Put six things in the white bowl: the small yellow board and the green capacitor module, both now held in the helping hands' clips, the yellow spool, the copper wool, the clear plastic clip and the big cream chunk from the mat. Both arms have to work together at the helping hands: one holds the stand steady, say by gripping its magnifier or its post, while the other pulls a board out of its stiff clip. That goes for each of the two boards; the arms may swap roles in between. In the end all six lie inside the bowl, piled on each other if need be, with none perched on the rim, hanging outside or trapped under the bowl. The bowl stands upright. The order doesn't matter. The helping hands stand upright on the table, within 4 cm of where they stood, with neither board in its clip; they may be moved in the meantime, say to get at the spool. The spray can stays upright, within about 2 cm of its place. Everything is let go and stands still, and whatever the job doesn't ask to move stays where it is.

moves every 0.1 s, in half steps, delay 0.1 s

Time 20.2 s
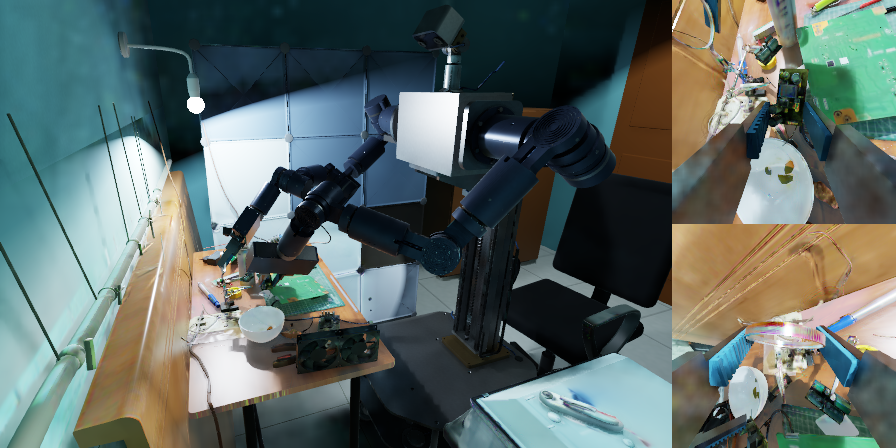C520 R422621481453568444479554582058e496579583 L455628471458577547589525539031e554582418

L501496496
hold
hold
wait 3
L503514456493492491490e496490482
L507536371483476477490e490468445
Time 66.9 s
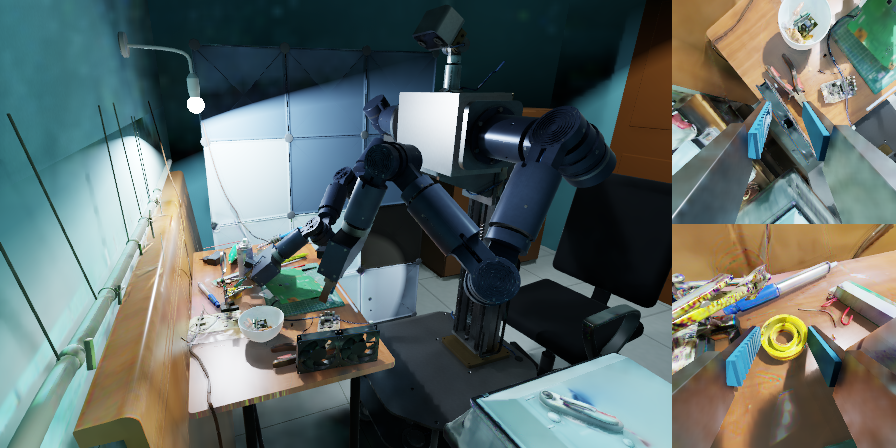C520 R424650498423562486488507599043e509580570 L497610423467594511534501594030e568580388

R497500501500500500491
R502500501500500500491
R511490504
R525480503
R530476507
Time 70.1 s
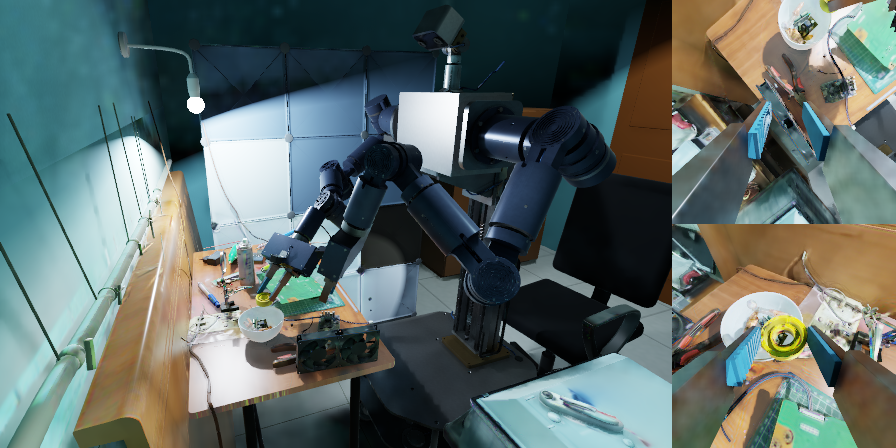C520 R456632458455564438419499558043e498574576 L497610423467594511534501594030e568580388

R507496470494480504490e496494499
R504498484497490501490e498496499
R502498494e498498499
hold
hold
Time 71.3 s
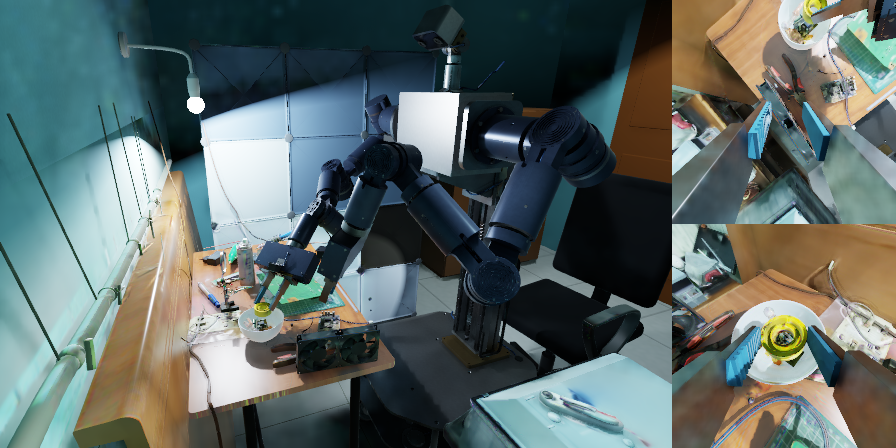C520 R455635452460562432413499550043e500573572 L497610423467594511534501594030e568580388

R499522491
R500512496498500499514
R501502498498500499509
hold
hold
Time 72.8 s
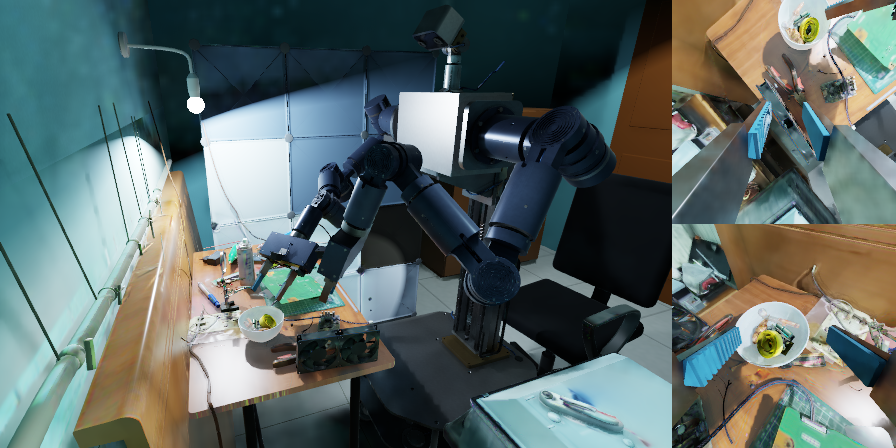C520 R456629459456560434417501556080e497577580 L497610423467594511534501594030e568580388

R493496506499506497500e499500502
R471486521496520494500e497500503
R446476542495536492500e496498505
R429464559491550490500e494498504
R422454573486558491500e493496506
R423450580484558492500e493498506
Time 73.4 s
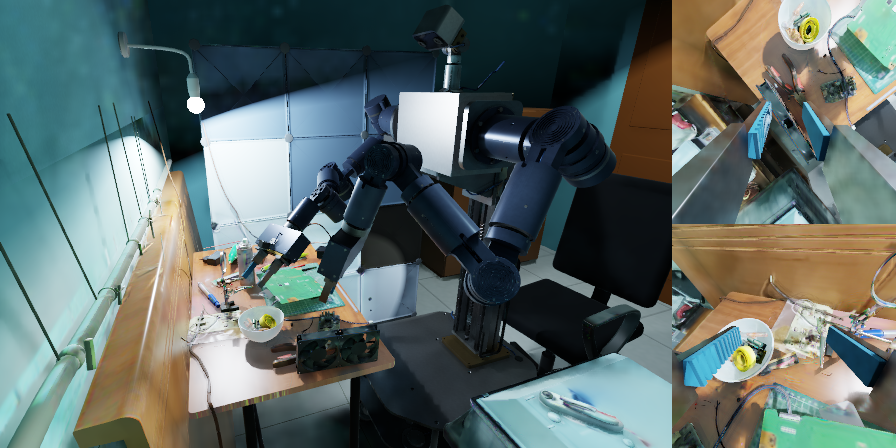C520 R441622471439560449445514582080e496577581 L497610423467594511534501594030e568580388

R432452579482554496500e493498506
R450460567484544498500e494498504
R472474541490526498500e497498503
R490490516496510499500e498498499
hold
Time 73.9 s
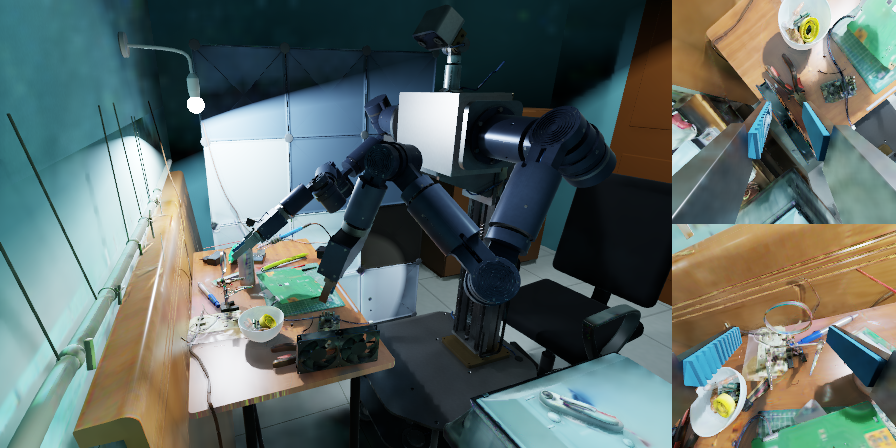C520 R430613486426557465475525594080e495576581 L497610423467594511534501594030e568580388

hold
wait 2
R495506496e501498496
R481518489e504494489
R468528482e507490481
R462528482e509488476
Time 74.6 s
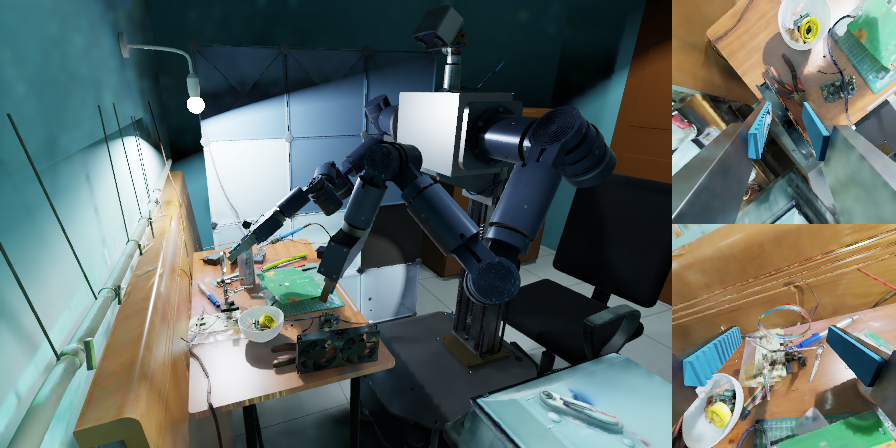C520 R426617484426557465476525594080e495575580 L497610423467594511534501594030e568580388

R464522487e508490477
R477514492e506492485
R493506495e503496492
hold
hold
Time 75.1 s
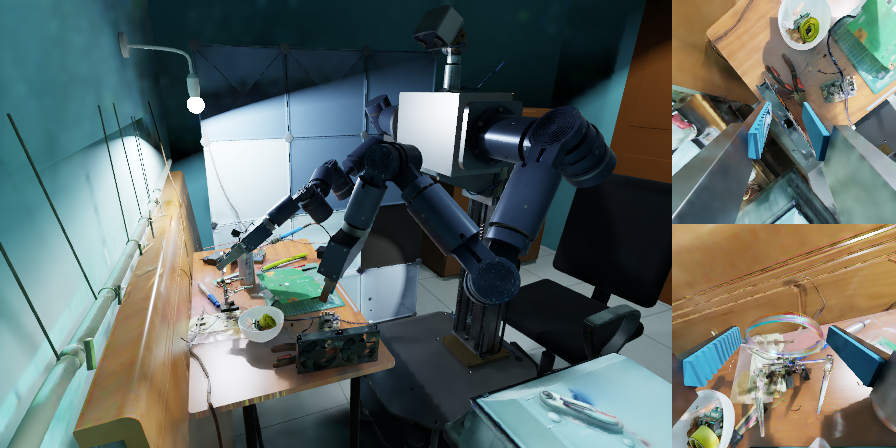C520 R421620482426557465476525594080e497573576 L497610423467594511534501594030e568580388

hold
hold
R500500500500500500460
R500500500500500500460
R500500500500500500460
R500500500500500500460
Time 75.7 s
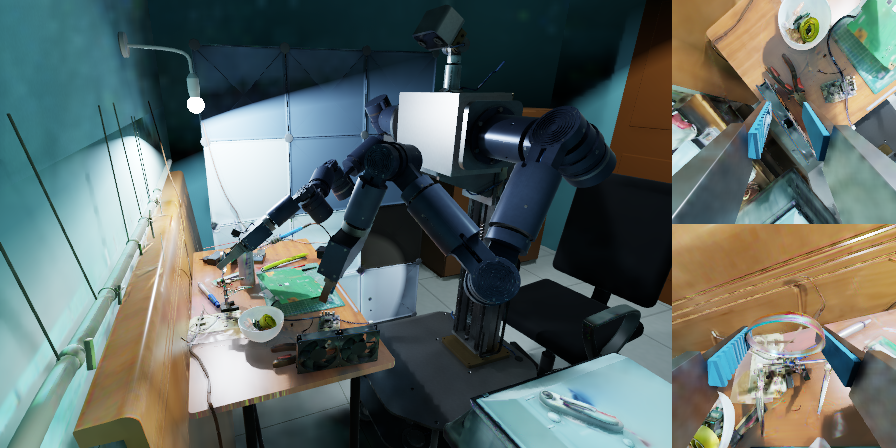C520 R421620482426557465476525594059e497573576 L497610423467594511534501594030e568580388

R500500500500500500460
R500500500500500500460
R504494506
R510490512
R515494518
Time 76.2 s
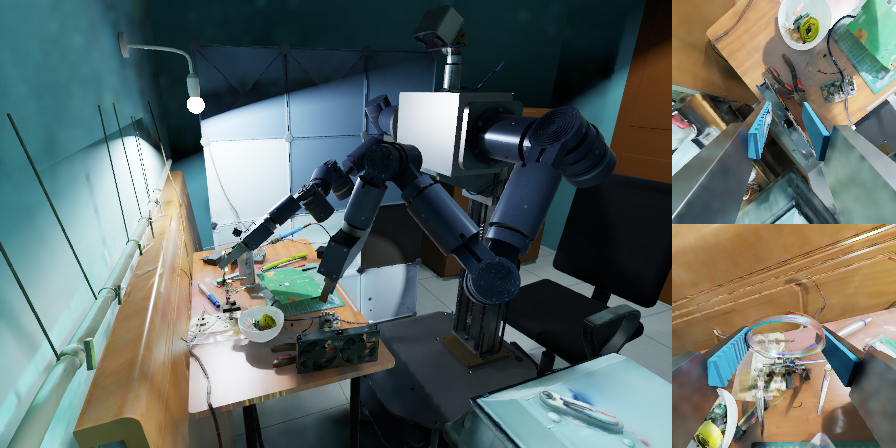C520 R422618482426557465476526593059e496574578 L497610423467594511534501594030e568580388

R516498521
R512500515
R512500515
R515500518e508524518
R510502514e510522512
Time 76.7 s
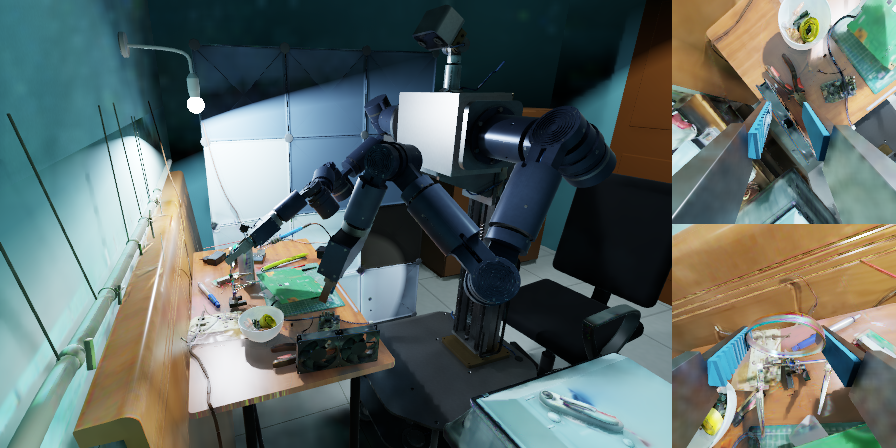C520 R426618487426557465475526593059e495577583 L497610423467594511534501594030e568580388

R512502515
R516500519
R512500515
R505508508
R504514506
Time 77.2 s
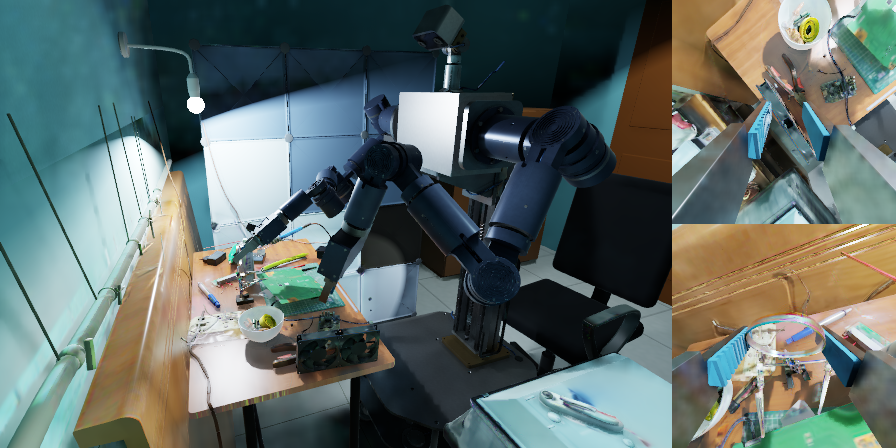C520 R429619491426557465476526594059e496581586 L497610423467594511534501594030e568580388

R502508505500500500518
R501502503500500500518
R500500500500500500511
hold
hold
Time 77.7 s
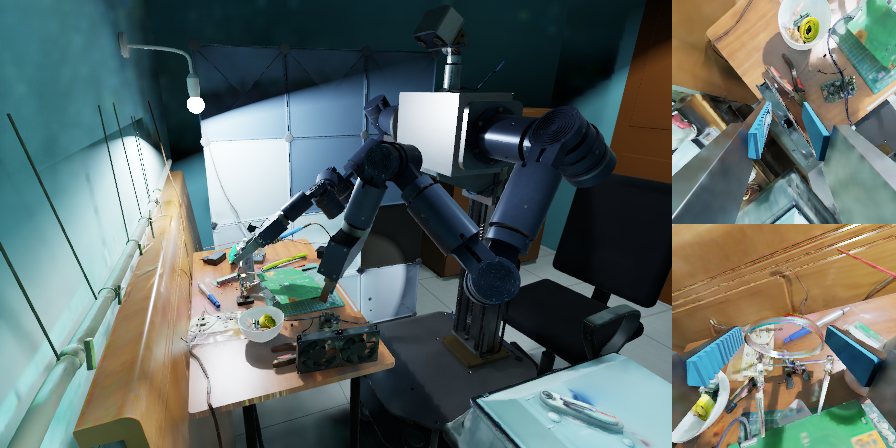C520 R429620491426557465476526594077e496582588 L497610423467594511534501594030e568580388

hold
R518486509
R536472518
R541466522
R545464523
R550454525
R554442526
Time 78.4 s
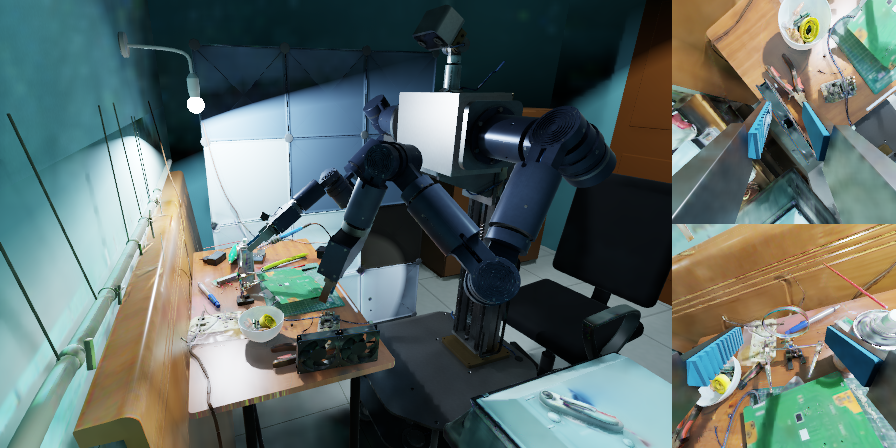C520 R442609497426557465475526593077e497584590 L497610423467594511534501594030e568580388

R529466515
R506494502
hold
hold
hold
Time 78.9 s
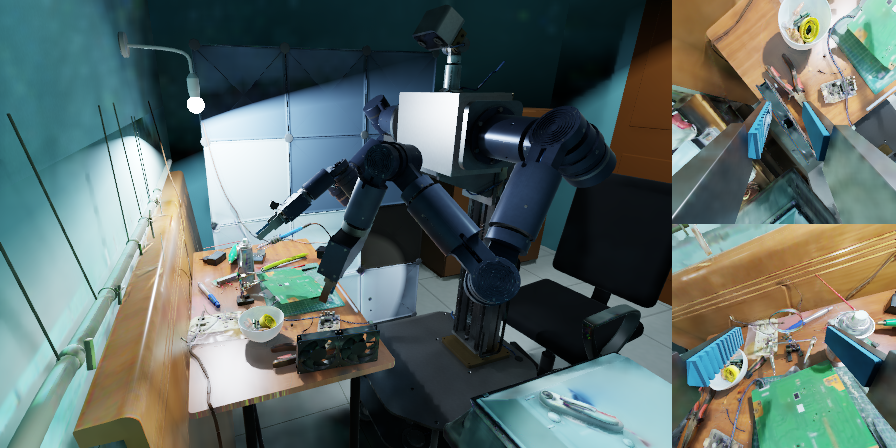C520 R445605499426557465475526593077e497585591 L497610423467594511534501594030e568580388

hold
hold
hold
hold
hold
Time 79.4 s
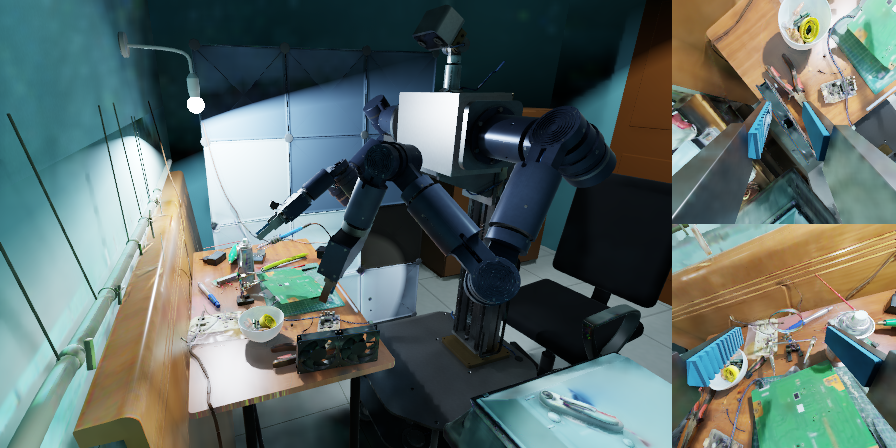C520 R445605499426557465475526593077e497585591 L497610423467594511534501594030e568580388

hold
hold
hold
hold
hold
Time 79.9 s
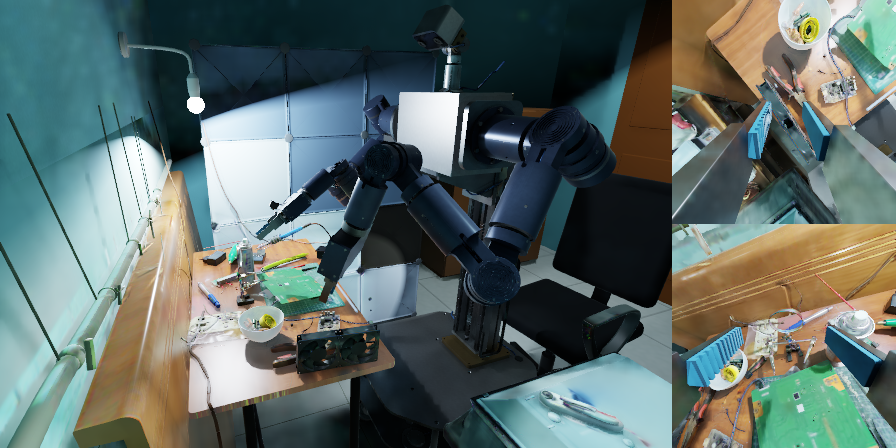C520 R445605499426557465475526593077e497585591 L497610423467594511534501594030e568580388

done
